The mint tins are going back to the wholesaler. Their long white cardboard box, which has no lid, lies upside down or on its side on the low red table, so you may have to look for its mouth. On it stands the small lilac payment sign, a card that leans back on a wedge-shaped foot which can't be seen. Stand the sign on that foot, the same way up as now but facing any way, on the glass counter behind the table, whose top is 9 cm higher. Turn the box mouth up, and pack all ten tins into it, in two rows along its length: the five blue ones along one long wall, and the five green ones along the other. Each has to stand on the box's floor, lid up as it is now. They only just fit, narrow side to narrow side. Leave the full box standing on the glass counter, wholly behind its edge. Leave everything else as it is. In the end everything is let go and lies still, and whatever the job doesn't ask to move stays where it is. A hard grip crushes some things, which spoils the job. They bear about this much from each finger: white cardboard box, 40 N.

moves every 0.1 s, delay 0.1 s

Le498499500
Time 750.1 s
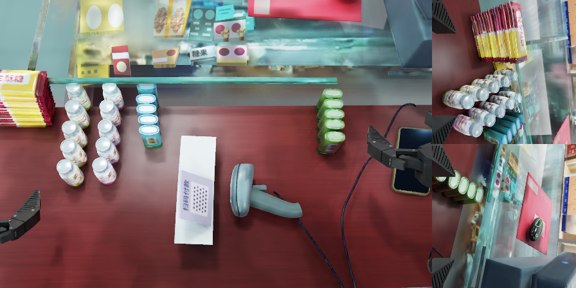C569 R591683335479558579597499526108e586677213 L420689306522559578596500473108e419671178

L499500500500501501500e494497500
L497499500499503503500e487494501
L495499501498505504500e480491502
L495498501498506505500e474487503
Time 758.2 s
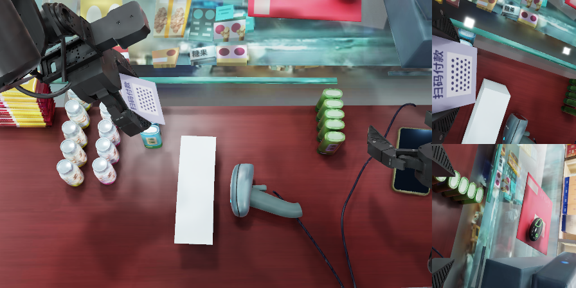C569 R591683335479558579597499526108e586677213 L474676338532594510532499405088e407586270

L483499532501494500490
L483501531501494500490
L484503530500494499490
L484504530500494499490
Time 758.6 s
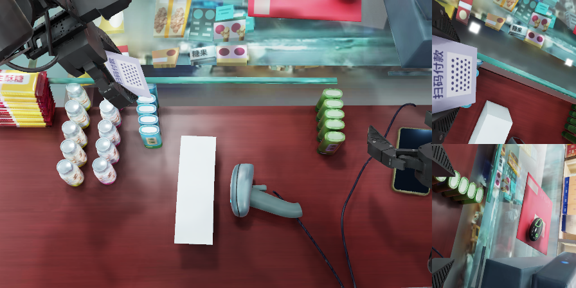C569 R591683335479558579597499526108e586677213 L467677351531594513539499408088e410588273

L483506531500493500490
L484508531501493500490
L484509530501493500490
L484512528500493499490
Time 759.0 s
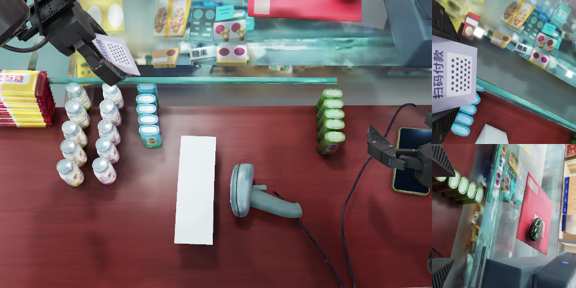C569 R591683335479558579597499526108e586677213 L460680363529594516548500412088e416593277

L486514529500493499490
L492509517500495500490
L494510513500496500490
L495512515500496499490
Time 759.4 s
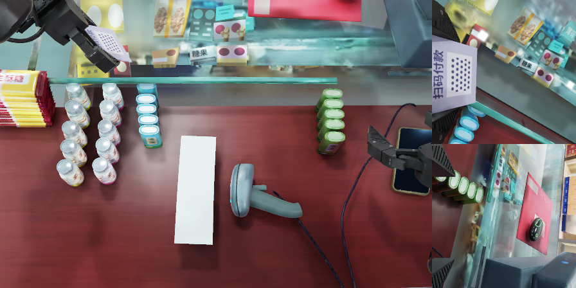C569 R591683335479558579597499526108e586677213 L455685371528594518555500416088e422599281

L494514515500496500490
L497507509
L499506506
L499507506
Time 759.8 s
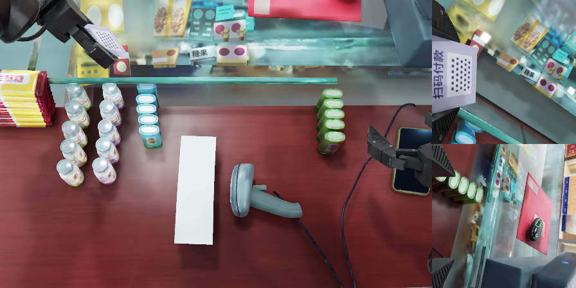C569 R591683335479558579597499526108e586677213 L453689375527594519558500418088e427605283

L500509505501499499490
L500506505
L501504504
L502503505
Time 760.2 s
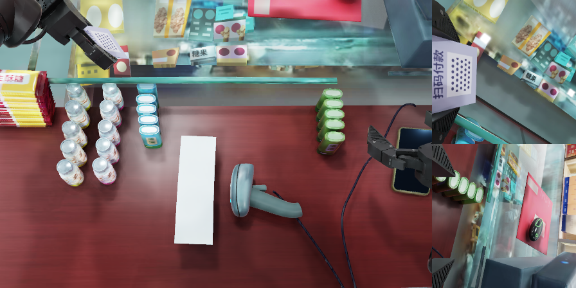C569 R591683335479558579597499526108e586677213 L451693377527594520559500419088e429608284

L502504504
L501504504
L501502504
L502500502
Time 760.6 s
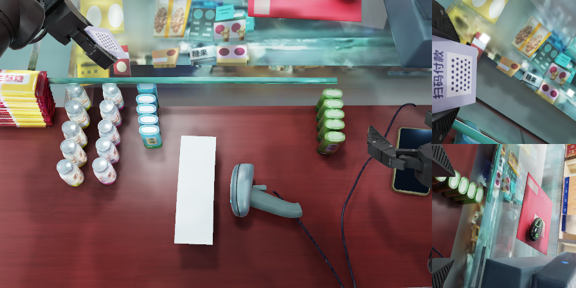C569 R591683335479558579597499526108e586677213 L451695378528594520558500419088e432611284

L502499501
L502498501
L502498501
L502499501
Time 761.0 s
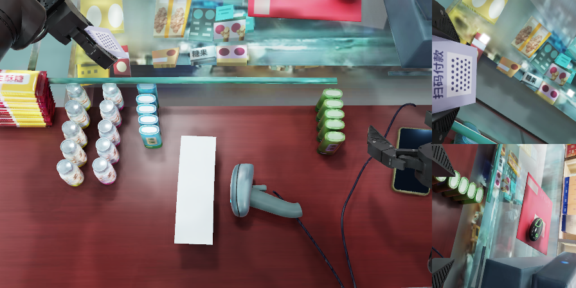C569 R591683335479558579597499526108e586677213 L451695378528594520559500419088e432612284

L503499500
L502499500
hold
hold
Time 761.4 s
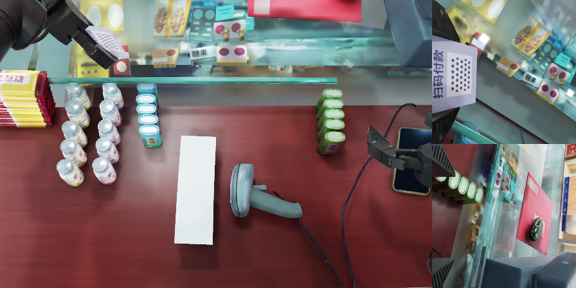C569 R591683335479558579597499526108e587676213 L452695378528594520558500419088e432612284

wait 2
Re500500500
R499499501e502499499
R498498502501499499500e504499498
R497496503502498499500e506498496
R495496503503498499500e508497495
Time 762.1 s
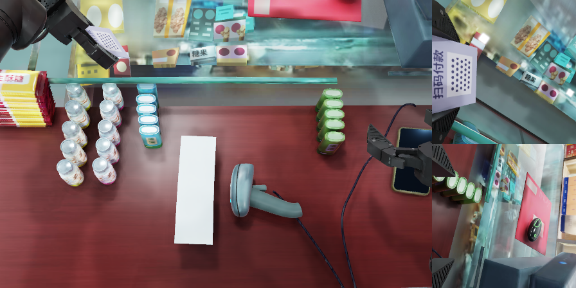C569 R590682336478557579596499527108e588676212 L452695378528594520558500419088e432612284

R495496503503498499500e510496494
R493495503503497499500e512496494
R492493504503497499500e514495495
R491492503503498500500e515494494
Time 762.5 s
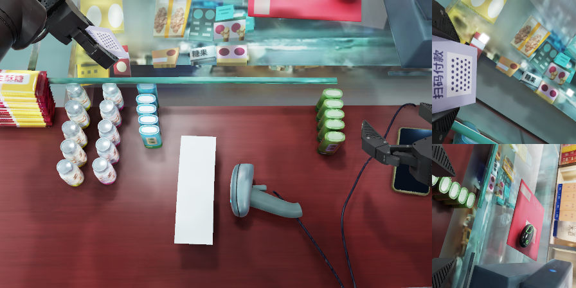C569 R586679337475553581595497531108e592674210 L452695378528594520558500419088e432611284

R489490503504498500500e516493493
R488489502504498501500e516492492
R487489501504498502500e517491492
R486488500504498503500e518490491
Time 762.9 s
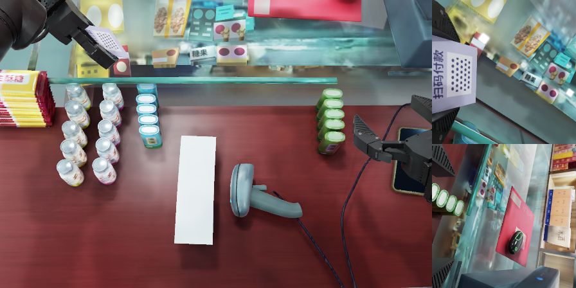C569 R581674339472547584594497533108e599671208 L452695378528594520558500419088e432611284

R485488498503499504500e519489492
R486488496502500505500e519488492
R486488495501500505500e519487493
R487490494500501506500e519486493
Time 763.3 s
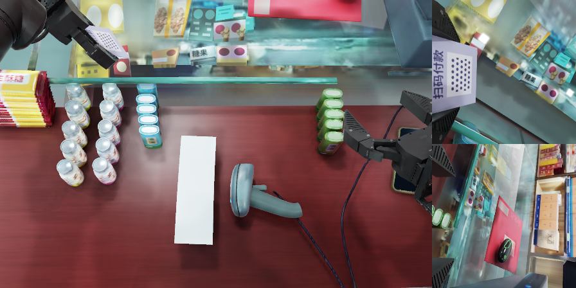C569 R574669338468542585594503534108e606666205 L452695378528594520558500419088e432611284

R488490493499502507500e519485493
R490493491498503508500e519484493
R491494490496503508500e518484494
R492498488494504508500e517484496
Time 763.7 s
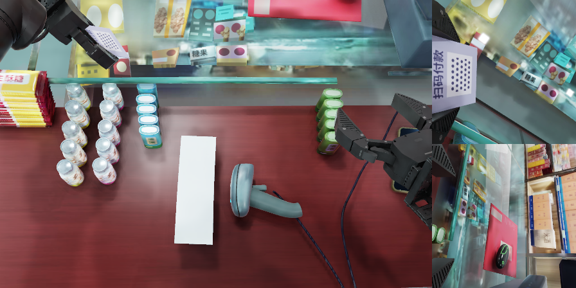C569 R569666334466541585594517530108e614660203 L452695378528594520558500419088e432611284

R494498488493505508500e517483497
R495503486491505508500e516483497
R497505485490505508500e515483498
R498508484489505507500e514483499
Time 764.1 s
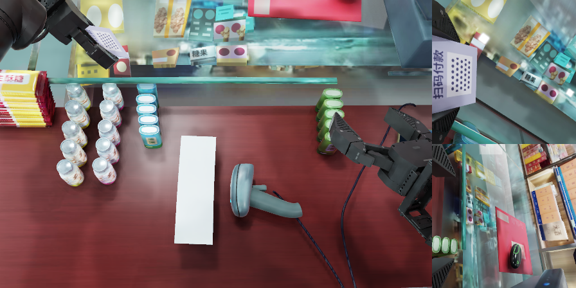C569 R567666329467546582593532519108e620654202 L452695378528594520558500419088e432611284

R499510483487505506500e513484500
R499511482486505505500e512484501
R501512482487505504500e511485501
R501513481487505504500e510485500
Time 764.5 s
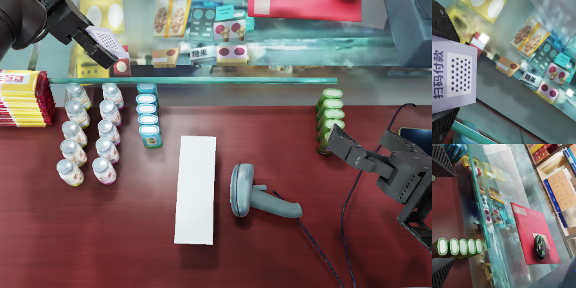C569 R566670322469559575591542505108e625648203 L452695378528594520558500419088e432611284

R501514480486505503500e509486501
R501513480487504502500e508488502
R500511481488503502500e507489501
R501510482489503501500e506490501
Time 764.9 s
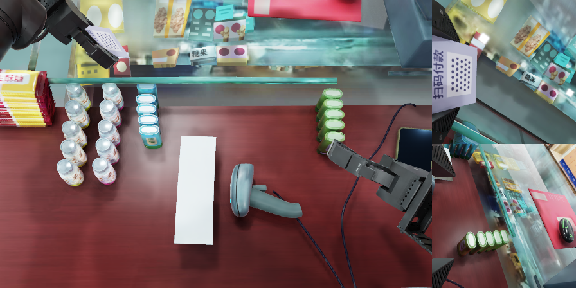C569 R566676314470571564588546490108e628643203 L452695378528594520558500419088e432611284

R501508485491502500500e505492501
R500507487493502500500e504494501
R501505491495501500500e503495500
R500503494497500500500e502497500
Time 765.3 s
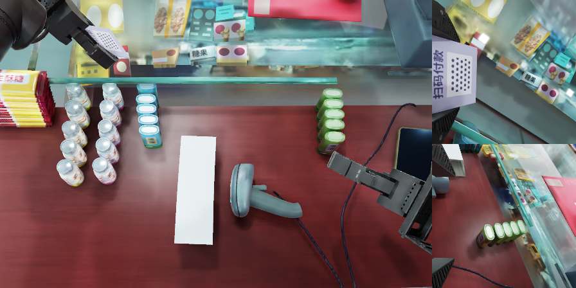C569 R566678308472577556588545483108e630640203 L452695378528594520558500419088e432611284

R501501498e501499500
hold
hold
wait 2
R493502494495504505460 L500500500500500500520
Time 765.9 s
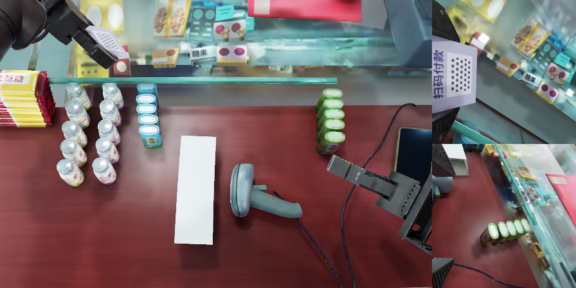C569 R567679308472578556588544482108e630640204 L452695378528594520558500419088e432611284

R486504489491507509460 L500500500500500500520
R480506485489508511460 L500500500500500500516
R479506484488508512460 L500500500500500500508
R478506484488508513460
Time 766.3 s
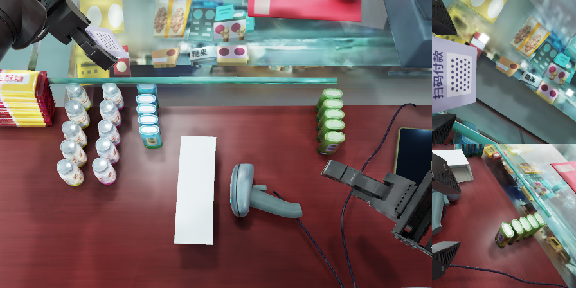C569 R561681302466582547577552464062e629642203 L452695378528594520558500419107e432611284

R478505484488509512460
R478505484488509512473 L497489498
R477505484488509513486 L493477495
R479505485489509512495 L491467494500499500500
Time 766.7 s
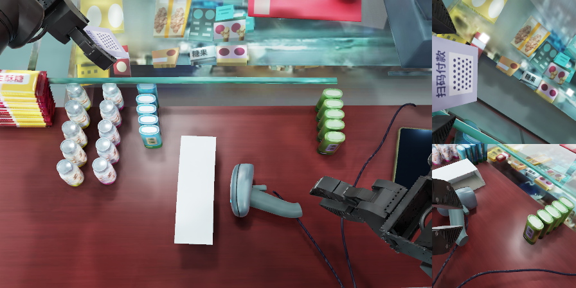C569 R553684296458583537561557444022e626647202 L450691377528594520559500419108e429607283

R481504486490507511500 L492466492501499500500
R485502489493505508500e497503497 L494473493
R484503489492507509500e497503496 L496479488504493498500
R480506484489508511500 L499483484507487496500
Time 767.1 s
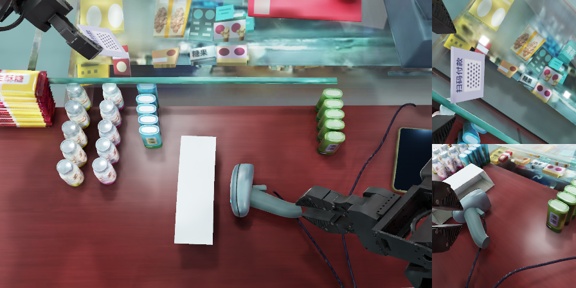C569 R547685291450581532546556431021e622651200 L447680375527593525564502423108e417598278

R478507482487508512500 L503486479508487495500
R478506482487509513500 L508489480509487495500
R478505483488509513500 L509492479509487495500
R477505482488509513500e489508487 L506493480509487495500
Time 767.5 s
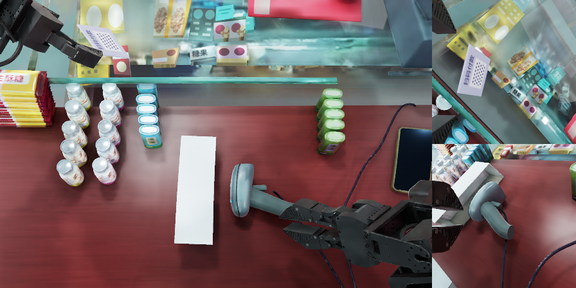C569 R538688284440576525527549417021e617655196 L446675368525586544580507440108e399596267

R477506483487509513500e488507487 L506493481509487494500
R477508482487509512500 L506495480509486494500
R473512486488509512500 L506496479509486495500
R470516488489508511500 L506496479508487495500
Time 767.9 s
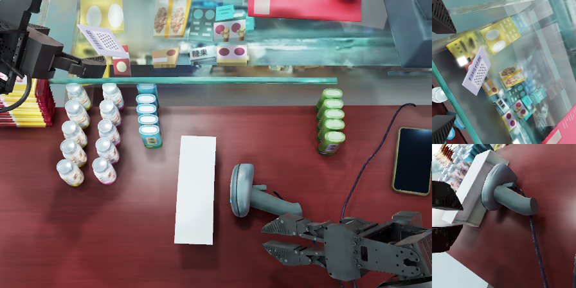C569 R529691278430568522507536407021e611660191 L447671361519577561592508461108e387601255

R470521494491506509500 L506496479508487495460
R473522499494503506500 L505497482508487495460
R483514501497502503500 L506500486505492497460
R487511503 L505501488503494498469
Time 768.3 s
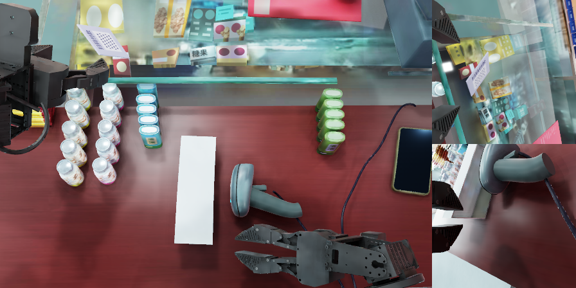C569 R520699277426564520498527404021e605664190 L448669355512569572597506478072e381606247

R487512504 L503499490504493497485
R487512504 L503500489504494497493
R489509504 L502501491503495498500
R492507503 L502503492502496499500
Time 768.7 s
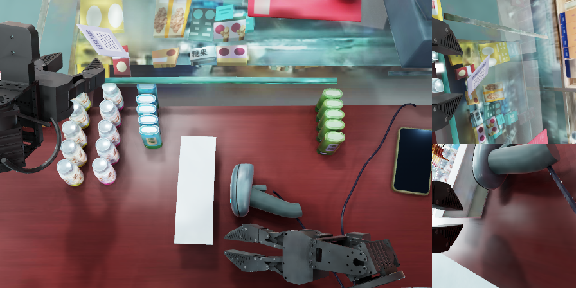C569 R515704278426564520497527404021e603666192 L448667352507563577599503488057e379608244

R495503502 L502502492502496499500
R498501501 L502502492502495498500
L501502492502495498500
L501502491502495499500
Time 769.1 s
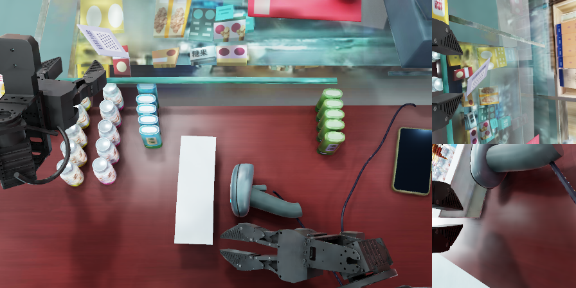C569 R514705279426564520497527404021e602667192 L448666350503560580600501496057e379610244

L502502491503495499500
L503502493502496498500
L502505495
L501504498
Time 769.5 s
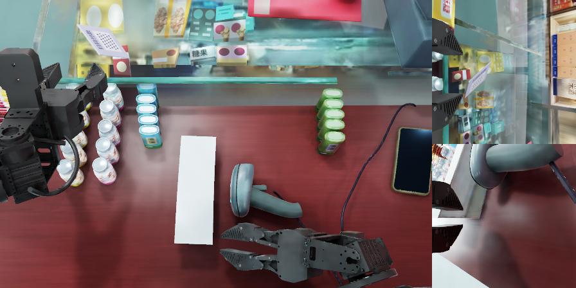C569 R514705279426564520497527404021e602667192 L448666348499557582600499502057e379611243

L501503498
L501503498
L501503498
L500502499
hold
